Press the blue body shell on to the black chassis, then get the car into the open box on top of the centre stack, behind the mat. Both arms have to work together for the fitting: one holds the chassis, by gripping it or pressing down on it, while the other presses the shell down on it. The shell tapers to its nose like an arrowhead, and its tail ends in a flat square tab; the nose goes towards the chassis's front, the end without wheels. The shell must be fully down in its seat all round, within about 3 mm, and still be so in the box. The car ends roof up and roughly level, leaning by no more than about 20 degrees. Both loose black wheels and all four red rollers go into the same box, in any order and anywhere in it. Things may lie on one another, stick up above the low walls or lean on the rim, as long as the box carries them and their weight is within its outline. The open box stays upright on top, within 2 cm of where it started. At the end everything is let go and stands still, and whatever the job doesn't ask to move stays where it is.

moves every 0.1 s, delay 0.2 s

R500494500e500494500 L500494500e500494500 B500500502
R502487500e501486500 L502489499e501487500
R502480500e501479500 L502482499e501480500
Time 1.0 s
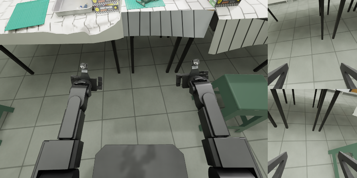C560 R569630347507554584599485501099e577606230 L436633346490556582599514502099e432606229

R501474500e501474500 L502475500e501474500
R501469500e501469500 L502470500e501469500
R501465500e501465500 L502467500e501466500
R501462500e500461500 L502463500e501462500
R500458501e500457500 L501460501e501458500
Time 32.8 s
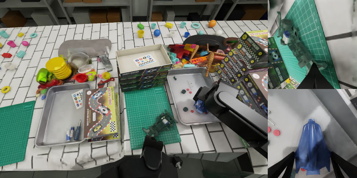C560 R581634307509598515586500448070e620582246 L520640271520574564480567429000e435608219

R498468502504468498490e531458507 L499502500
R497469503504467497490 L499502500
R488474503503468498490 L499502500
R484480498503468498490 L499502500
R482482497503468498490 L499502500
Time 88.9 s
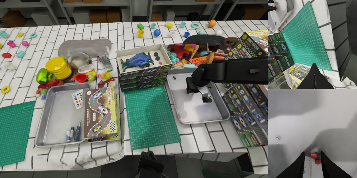C560 R575641327500600500400500492031e614537294 L514623256518575564479567429000e434605204

hold
R500498501
R499496502
R498496503
R497496505
R497498504
R499500504
R500500504
R501500503
R501500502
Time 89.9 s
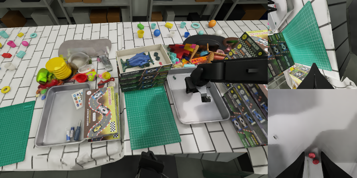C560 R574641327500600499400500491031e613537294 L514623256518575564479567429000e434605204

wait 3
R501499501
R501499501
R501484501
R501469501
R498469501
R500478499
R501498494
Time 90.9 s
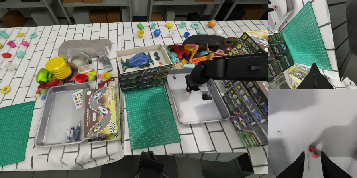C560 R573634329501600501400501491031e614534294 L514623256518574564479567429000e434605204

R500508494
R501509496
R503509494
R501504496e503506496
R500502497e503505496
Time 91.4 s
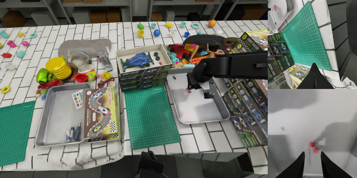C560 R574635328500600501400500492031e615533294 L514623256518575564479567429000e434605204

R499502496
R502500497
R502500498
R501500498
hold
R500500498
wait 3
R501505498
R502510497
R502513497
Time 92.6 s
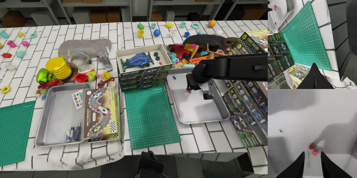C560 R574636328500600500400500491031e615535293 L514623256518575564479567429000e434605204

R503512500
R502509503
R501506503
R499504503
R497503503
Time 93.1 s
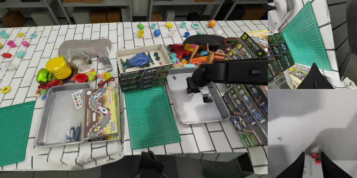C560 R576641326500600499400500492031e615537292 L514623256518575564479567429000e434605205

R497502503
R497502502
R497502502
R497502502
R497502502
R498502501
R498502500
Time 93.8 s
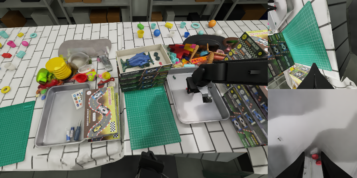C560 R575641327500600500400500492031e614538293 L514623256518575564479567429000e434605205

R499501500
R498499501
R497497502
R496497504
R494497507
R494499507
R495501506
R497501503
hold
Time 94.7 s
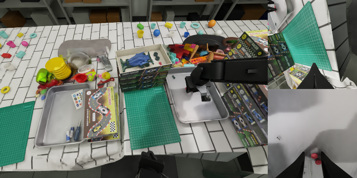C560 R574641328500600500400500492031e613538294 L514623256518575564479567429000e434605204

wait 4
R500500500
R500499500
R500485500
R500472500
R497465503501491501500
R500465507502484501500
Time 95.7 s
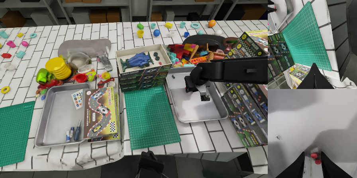C560 R573639328501600499400500491031e613536294 L514623256518574564479567429000e434605204

R503479504501478500500
R502490501500475500500
R503495501500475499496e504495497
R505495506501476499500e505498496
R505495508501478501495
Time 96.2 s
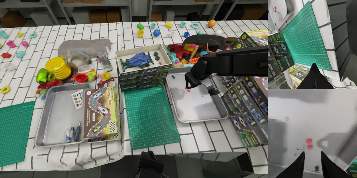C560 R571631329500600500413500450030e614529295 L514623256518575564479567429000e434605204

R508498505500477499500
R509502505500479498500
R507504510502481498500e499505500
R503508510502490499500e500513498
R499514505
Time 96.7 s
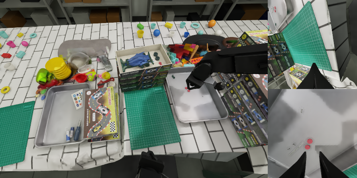C560 R572632330501600500443500418025e614529295 L514623256518574564479567429000e434605204

R502512499
R501505501
R502500503
R501500502
hold
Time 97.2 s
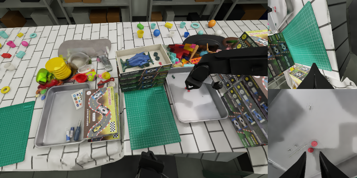C560 R572636331500600500442500418025e613533295 L514623256518574564479567429000e434605204

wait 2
R501499499500506500500
R501499499500513500500
R500499494499520501500
R498498491499523501500
R499497489499525502504
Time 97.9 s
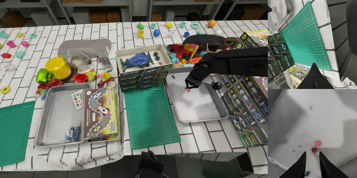C560 R572636333501600501429502430025e614534294 L514623256518574564479567429000e434605205

R500497490499525502500
R500497491499525502506
R499497491499524502500
R499500493500514502500
R499503495500503502500
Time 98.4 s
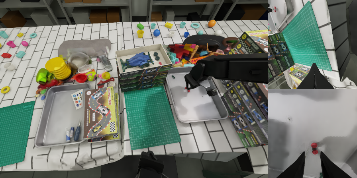C560 R573636330501600501405501469031e616538292 L514623256518575564479567429000e434605205

R500504496
R502503498
R502501499
R503500499
R503499500
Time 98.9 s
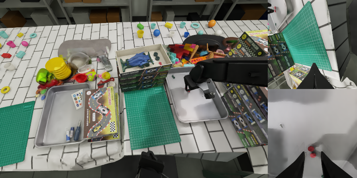C560 R572638329500600501404500471031e616540291 L514623256518575564479567429000e434605205

R503499500
hold
R502499500
R502499500
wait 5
R501503500
R502506499
R502508499
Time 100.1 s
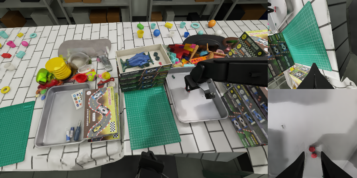C560 R573638329499600501404500472031e617540290 L514623256518575564479567429000e434605205

R502509498
R500507499
R499506499
R498505499
R498505498
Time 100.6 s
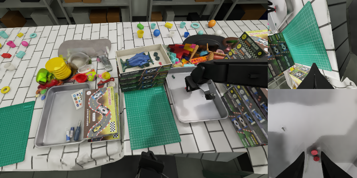C560 R574640329500600501404500473031e617541290 L514623256518575564479567429000e434605205

R498504499
R498503499
R497503499
R497503499
R497502499
R497501500
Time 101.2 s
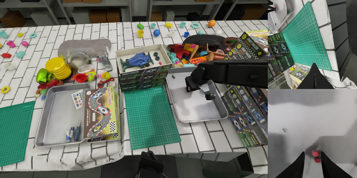C560 R575640329500600501404500473031e617541290 L514623256518575564479567429000e434605205

R498501500
hold
hold
hold
hold
